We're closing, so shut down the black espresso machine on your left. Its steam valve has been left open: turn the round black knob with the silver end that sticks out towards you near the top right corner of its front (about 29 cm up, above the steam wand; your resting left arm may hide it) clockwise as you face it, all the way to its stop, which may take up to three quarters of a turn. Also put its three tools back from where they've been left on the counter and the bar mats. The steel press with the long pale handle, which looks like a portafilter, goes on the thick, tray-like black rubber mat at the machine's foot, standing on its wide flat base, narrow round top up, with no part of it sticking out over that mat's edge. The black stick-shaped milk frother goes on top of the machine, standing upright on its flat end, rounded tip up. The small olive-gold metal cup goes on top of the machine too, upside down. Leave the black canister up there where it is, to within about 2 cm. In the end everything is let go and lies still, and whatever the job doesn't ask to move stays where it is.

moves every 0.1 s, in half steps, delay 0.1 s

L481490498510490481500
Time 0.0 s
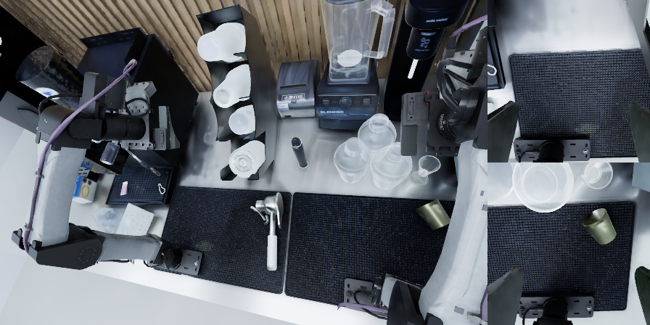C560 R553628308511588546598498481087 L404628338510587549598501479087

L460480497518478465500
L437462488536468444500
L434438481555464431500
L442426475574468431500
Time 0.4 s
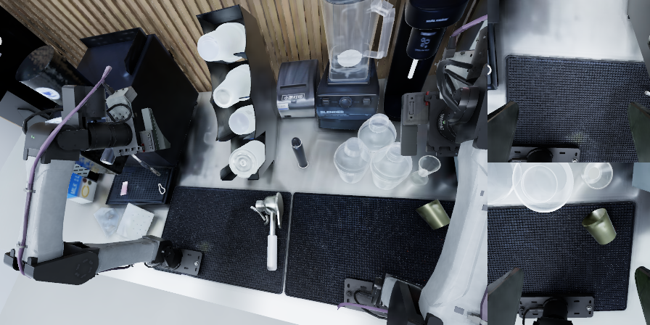C560 R553628308511588546598498481087 L392627336515578560599483496087

L453420476583474435500
L457420484592478449500
L454418487599480459500
L450424488596484481492
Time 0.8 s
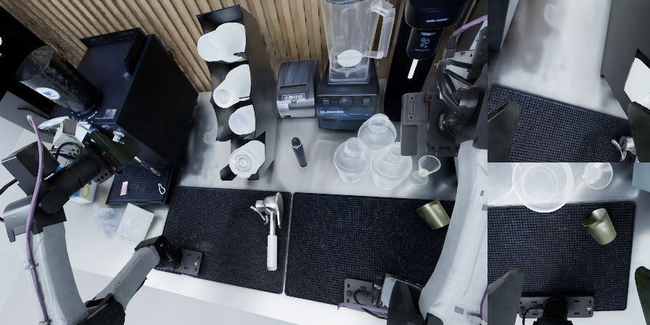C560 R553628308511588546598498481087 L379621329512542590589456509087

L444422483592486498492
L443436479576490516489
L441454471560492527493
L447492470540504513491
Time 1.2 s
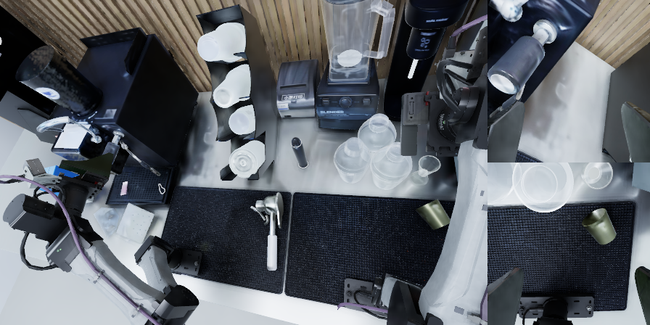C560 R553628308511588546598498481087 L359617324486502599587453513073

L453526475524514496494
L478544493512532472500
L496544509507542459500
L507540519503542452500
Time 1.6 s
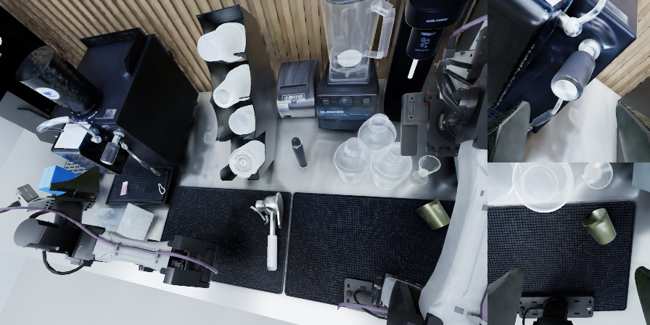C560 R553628308511588546598498481087 L350626323493497600578437503068

L511540520500536451500
L516530517500530459500
L517526512500524465500
L516514506499516478500
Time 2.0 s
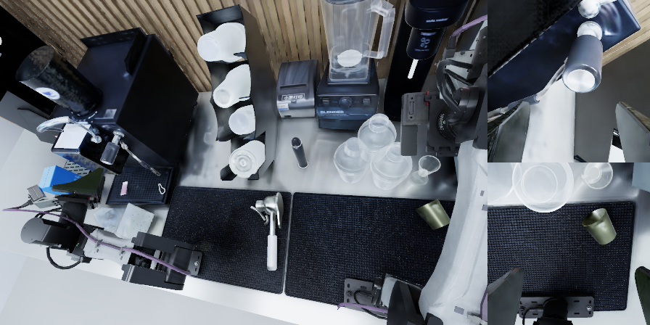C560 R553628308511588546598498481087 L350633326506497600560420494068

L515502503500510490500
L515496501500506498500
L511498502
L511500502
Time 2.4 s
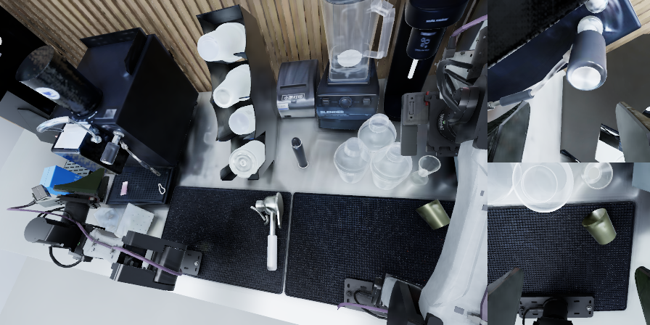C560 R553628308511588546598498481087 L350633326507497600558419493068

L511500502
L508500500
L506500499
hold
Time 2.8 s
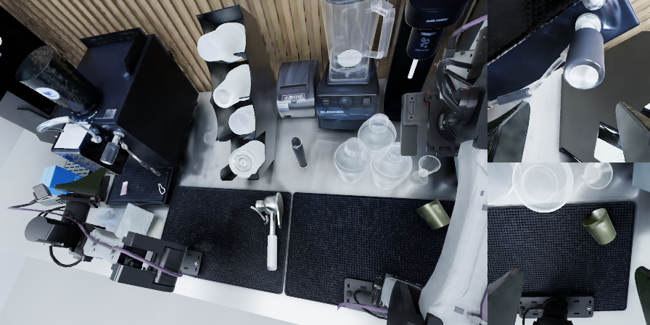C560 R553628308511588546598498481087 L351633326509497600558419493068

hold
hold
hold
hold
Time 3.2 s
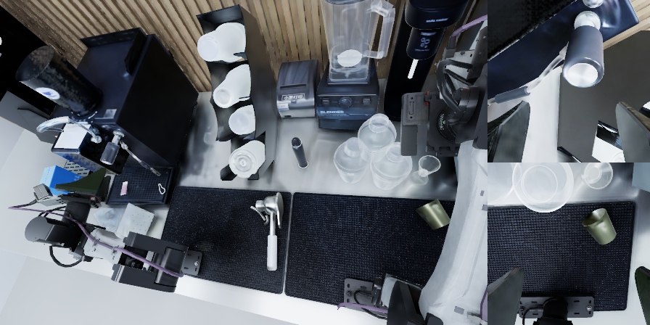C560 R553628308511588546598498481087 L352633326509498600557418493068

hold
L501496506500510500500
L502492510500518500500
L503486512502522501500
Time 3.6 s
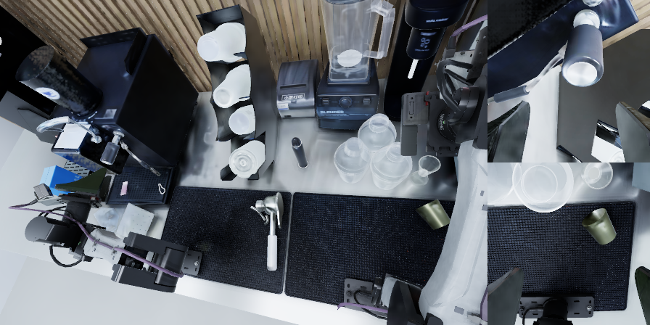C560 R553628308511588546598498481087 L352634327514498599555417490068

L501482512503522503500
L507476519504520509500
L511474528505518513500
L512476532506512515500
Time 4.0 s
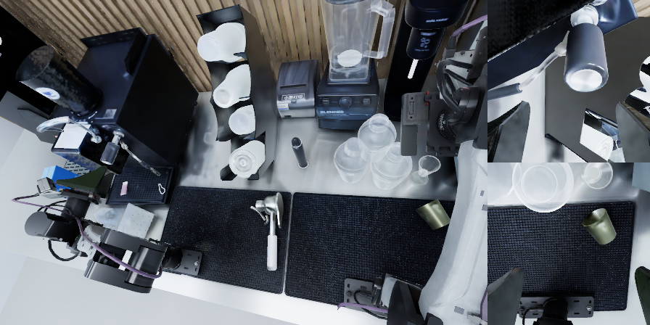C560 R553628308511588546598498481087 L353633330525498597551415485068

L504486532505504511500
L495494528501496506500
L488498528501492504500
L484496527500490502500
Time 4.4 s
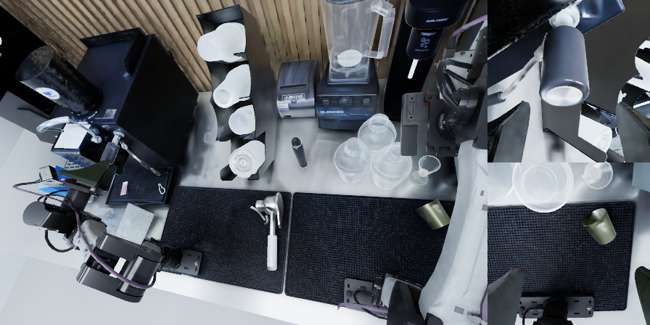C560 R553628308511588546598498481087 L357632334531498595553417481068

L486498526502490501500
L486496526503490503500
L486496526503490503500
L485496524503490503500
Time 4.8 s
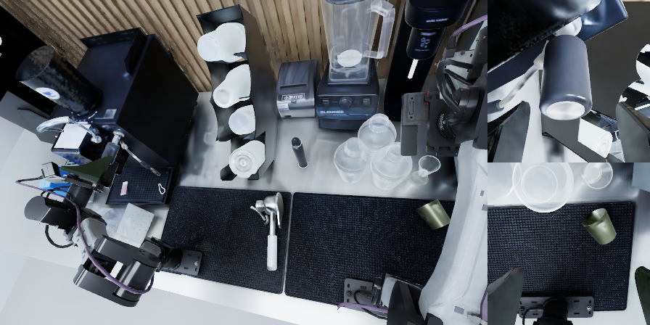C560 R553628308511588546598498481087 L358632337531498595552417481068

L484494518501490504500
L481494513501490504500
L482492511501492504500
L483494508503492505500
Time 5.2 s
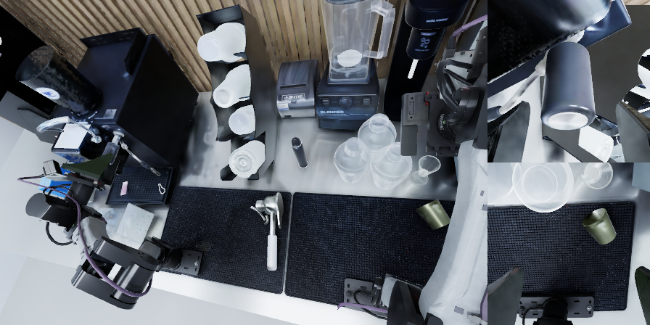C560 R553628308511588546598498481087 L357632338530498595552417482068

L485494508503494505460
L487494507503494505460
L491494504503496505467
L493494504503498505484
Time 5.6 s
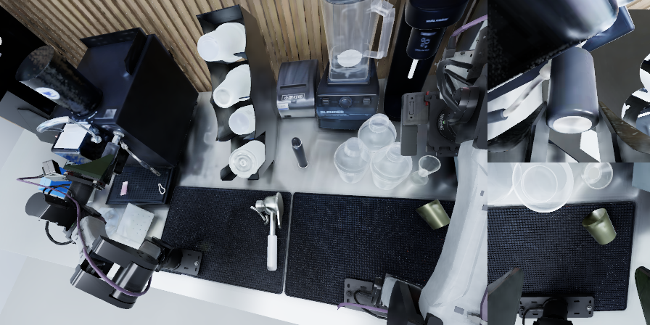C560 R553628308511588546598498481087 L356632338528498596553417483035

L493494504503498503484
L493494504503498503484
L495492503509496529490
L495492503517496553490
L493494504528494590490
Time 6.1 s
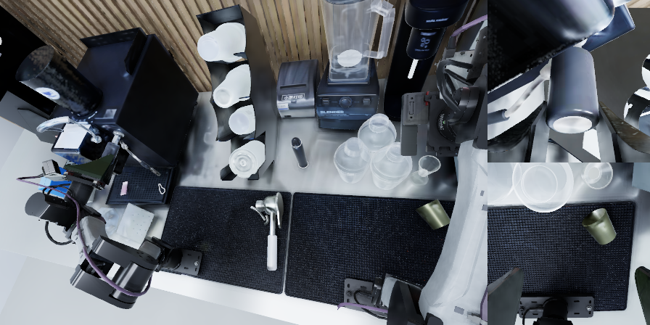C560 R553628308511588546598498481087 L356632338528498596562424480036

L493492504537494617490
L495492503541494636490
L495492503543494644490
L497490503544494646490
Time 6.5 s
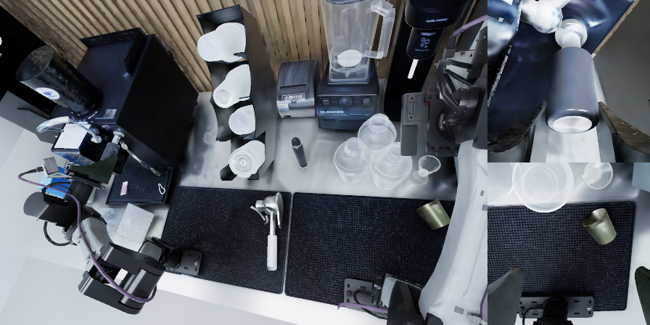C560 R553628308511588546598498481087 L356633338527498596591470473036

L499488502544494648490
L499488502545496650490
L500488500545496652490
L502488501546498654490
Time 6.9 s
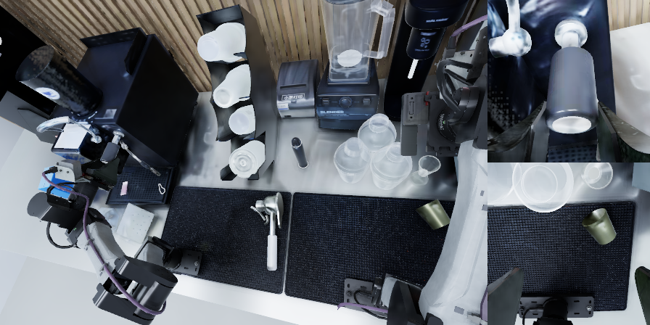C560 R553628308511588546598498481087 L355633339526499597589539477036

L504488501546500654490
L506490501546500654490
L508490500546502654490
L510492500539502635490
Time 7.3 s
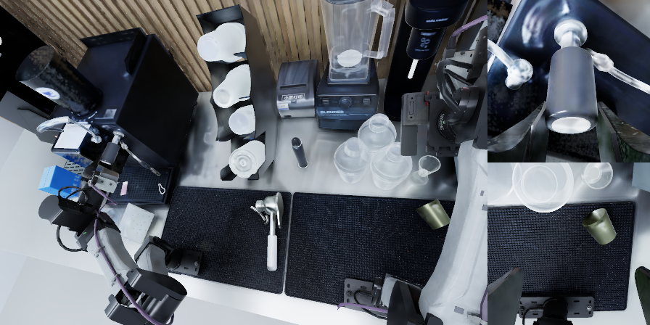C560 R553628308511588546598498481087 L354632339524498597533594494036

L512490497534504613490
L514492497523504577490
L514492497516506550490
L514494497511506528490
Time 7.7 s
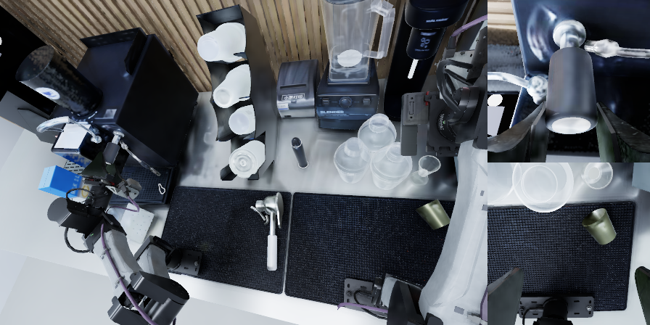C560 R553628308511588546598498481087 L354631339524498597500600502036

L514494497509506518490
L514494497508506515490
L514494497507506513490
L514494497506506509490
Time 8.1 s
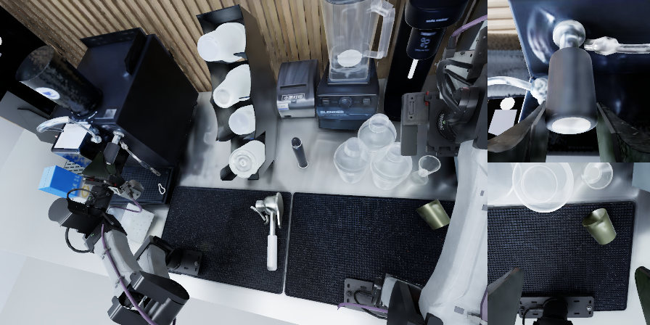C560 R553628308511588546598498481087 L354631339524498597494600503036

L512496497503506505490
L512498499502506501490
L512500499502506500490
L510500500
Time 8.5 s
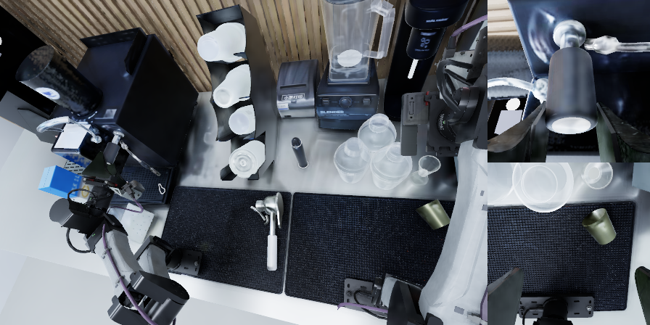C560 R553628308511588546598498481087 L354631339524497597492600505036

L510500500
L510500500500506498490
L510500500500506498490
L510500500500506498490
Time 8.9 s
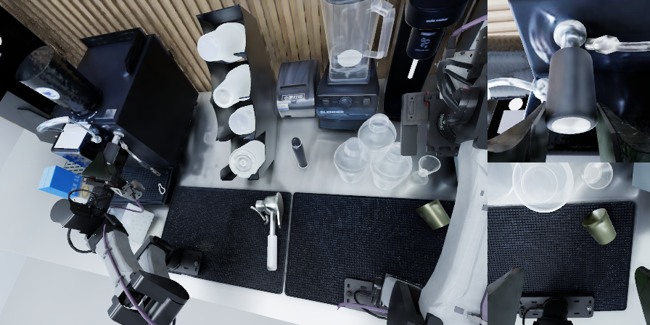C560 R553628308511588546598498481087 L354631339524497597491599505036

L510500500500506498490
L510500500
L510500500
L510500500
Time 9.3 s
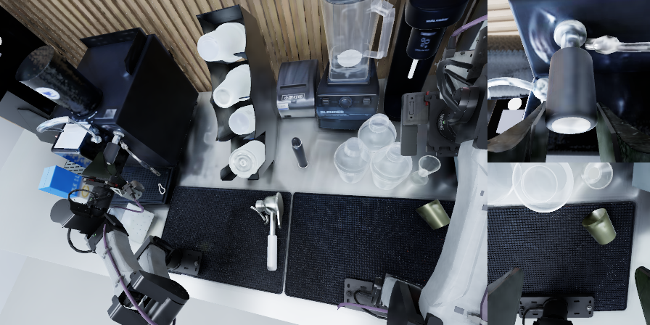C560 R553628308511588546598498481087 L354631339524497597492600505036

L508500500
L508500500498504500527
L508500500498504500527
L500500500498500500521
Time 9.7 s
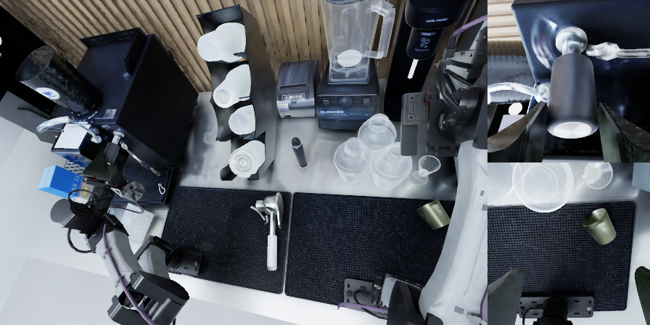C560 R553628308511588546598498481087 L359630338532496595491599507061

L474504502497486497500
L466506504497482495500
L466506504497482495500
L468506504497484495500
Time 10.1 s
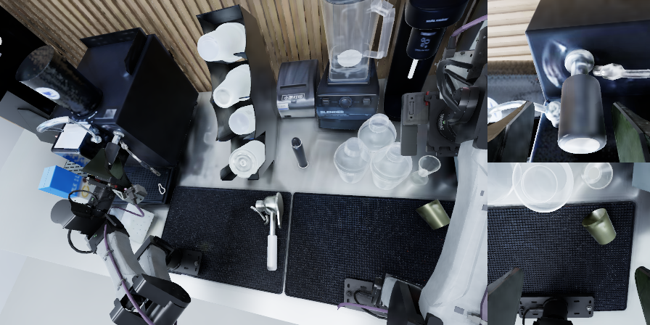C560 R553628308511588546598498481087 L359630338534496594490599507061

L472506503489486472500
L476504502483488448500
L484500500473494414500
L489502498466496387500
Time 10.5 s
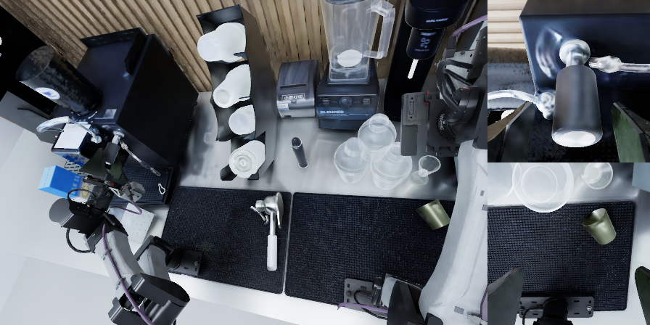C560 R553628308511588546598498481087 L357630339530497595507600501061

L492506500460498368500
L496510499457502358500
L498512499456502352500
L503512497457504350500
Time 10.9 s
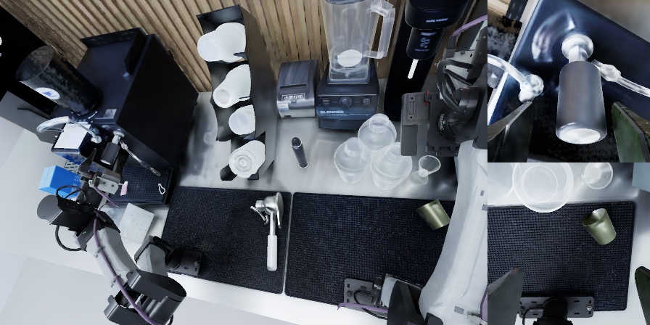C560 R553628308511588546598498481087 L354630339526497596564576485061

L511506495459506349500
L515500494462508351500
L517492494463508355500
L517486494465508358500
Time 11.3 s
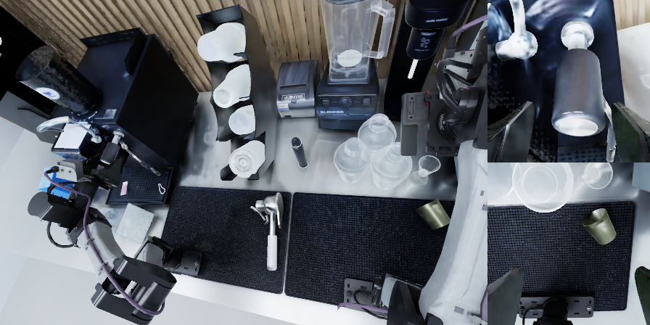C560 R553628308511588546598498481087 L354633339525499597597499475061

L517482494466508360500
L517480494466508360500
L515478494471508381500
L515478492478508400500
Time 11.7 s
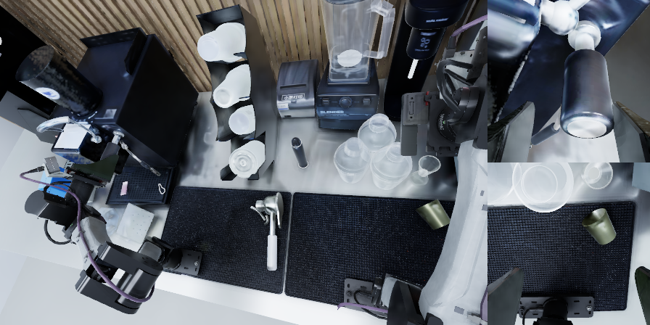C560 R553628308511588546598498481087 L354634340525499597577439480061

L515478492487506439500
L511482493493506465500
L509490494498504482500
L507494494500504492500
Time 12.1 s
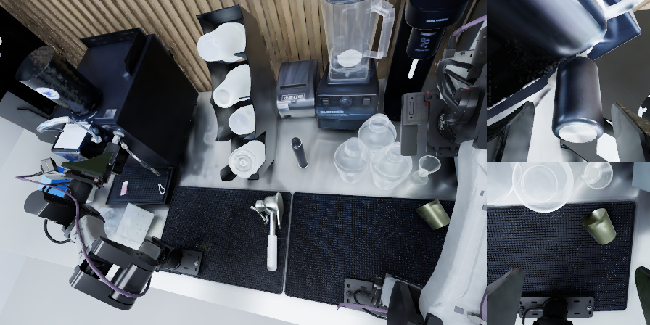C560 R553628308511588546598498481087 L355632340526498597558421483061

L505494495501504498460
L505496495502504500460
L503500495502502500473
L503500495502502501485
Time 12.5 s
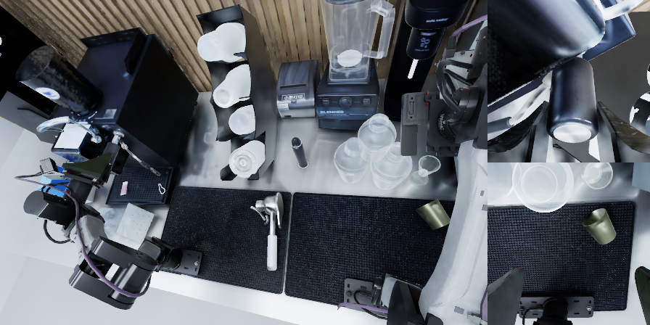C560 R553628308511588546598498481087 L355631339526498596557419483035

L503500495500502502484
L503500495500502502484
L503500495509500527490
L503500497514500550490
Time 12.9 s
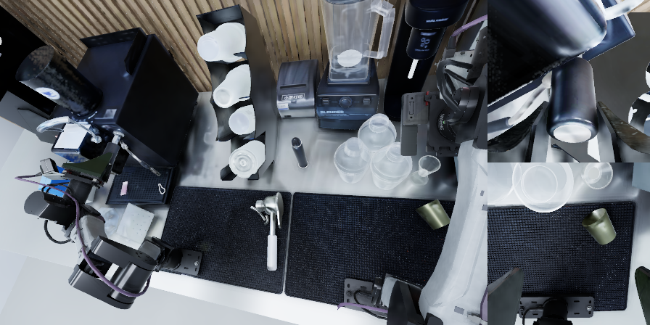C560 R553628308511588546598498481087 L355631339526497596559422481035

L503500497526498588490
L503500495532498616490
L503500497537496633490
L503500497537496641490
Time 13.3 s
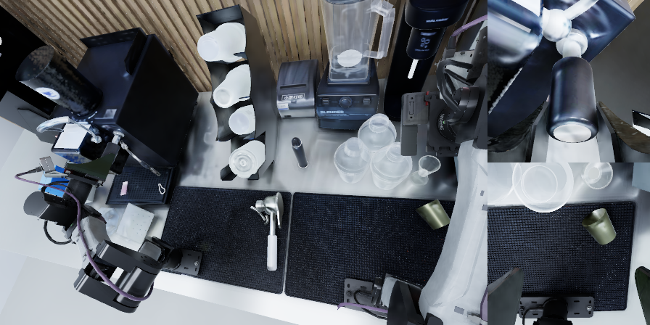C560 R553628308511588546598498481087 L355631339526496596587457475035

L501500498537496643490
L501502496537496643490
L501502498539496643490
L501502498540496647490
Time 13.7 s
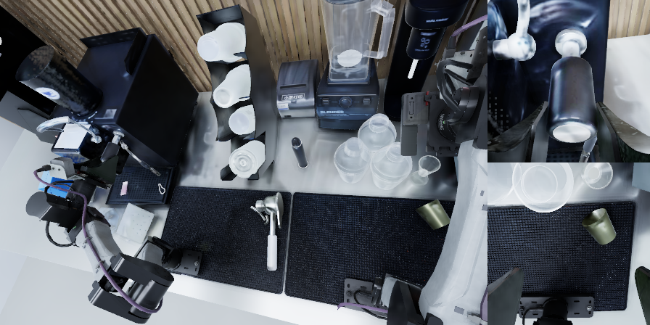C560 R553628308511588546598498481087 L355631339527496596591535476035

L501500498540494647490
L501500498540494647490
L500500498540494647490
L500500498541494651490
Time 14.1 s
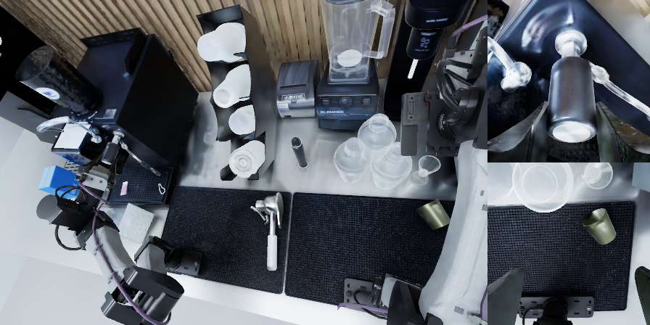C560 R553628308511588546598498481087 L355631339527496596550586489035

L500500498537494635490
L501498498533494618490
L502498500522496583490
L502498500516496556490
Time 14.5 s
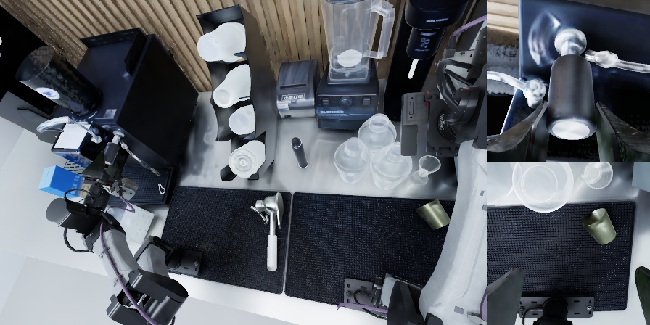C560 R553628308511588546598498481087 L355631339528497596509600501035

L502498500509496537490
L502500500507496529490
L502500500506496525490
L502500500508496523490
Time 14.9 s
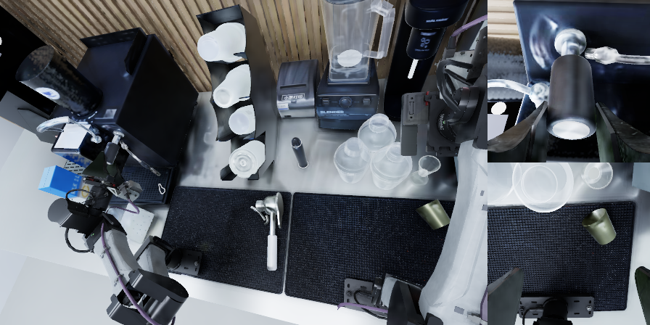C560 R553628308511588546598498481087 L355631339528497596500600503035

L502500500507496519490
L502498500504498516490
L500500500503500512490
L502500500502500510490
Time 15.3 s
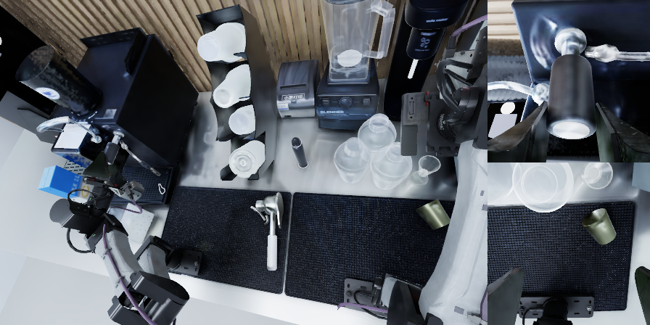C560 R553628308511588546598498481087 L355631339527497596496600504035

L502498500502500508490
L502498500501500506490
hold
hold
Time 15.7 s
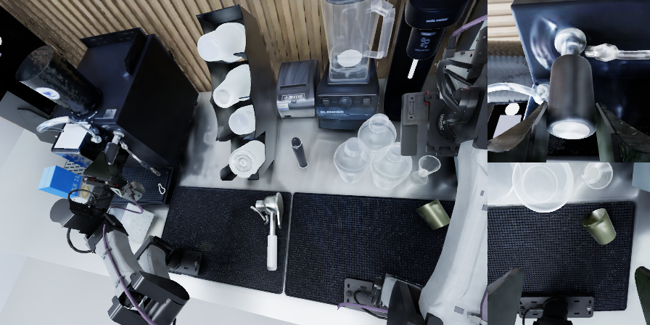C560 R553628308511588546598498481087 L355631339527497596493600505035

hold
L500500500500500500528
L500500500500500500528
L500500500499502496522
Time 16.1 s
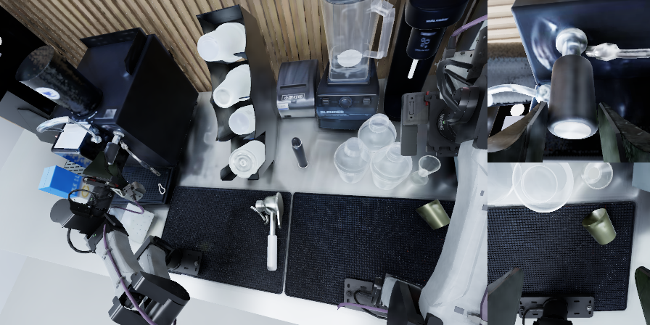C560 R553628308511588546598498481087 L356630338527497596487599507061

L499506502496502491500
L497510503495502487500
L495510503495500489500
L497508503495500489500
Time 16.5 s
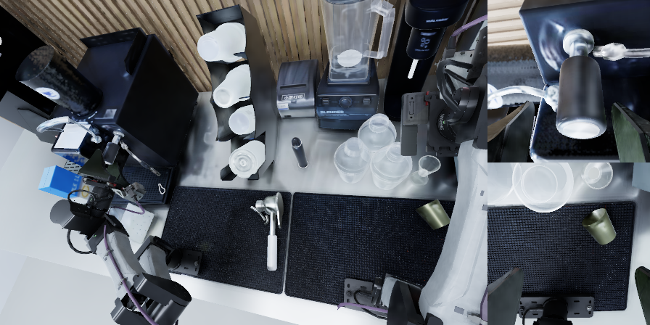C560 R553628308511588546598498481087 L356630338527496596488599507061

R491508473508522508500 L492504477496500493500
R485514446516544517500 L486504452
R472528420527570526500 L486504442
R470526413538588530500 L501508446499508494500
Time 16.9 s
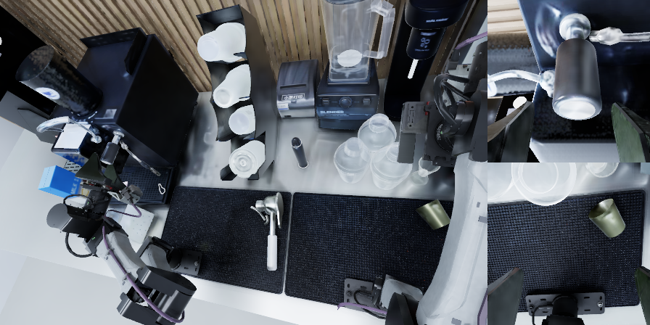C560 R551633300512588546594504467087 L351630333522497598490599506061

R479542429538598536500 L542506469498522492500
R494556450531604542500 L568504485497528488500
R510570473520606547500 L611498491494540483500
R516576482514606548500 L636504492490546476500
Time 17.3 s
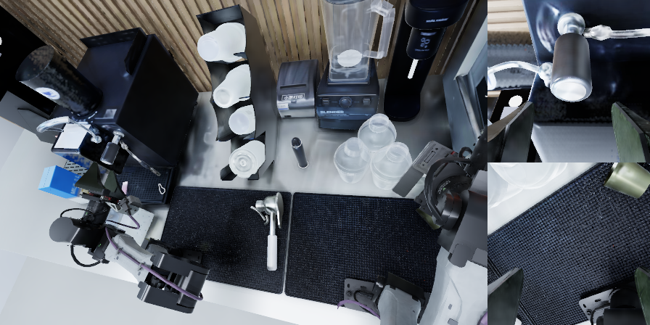C560 R549645286521586546558527423087 L362630329536496593494600507061

R523574484508604550500 L654514483479558458500
R526570481503606547500 L659524478467564442500
R528564487501604547500 L646528475450564432509
R526566489499604548500 L635524471440564430509
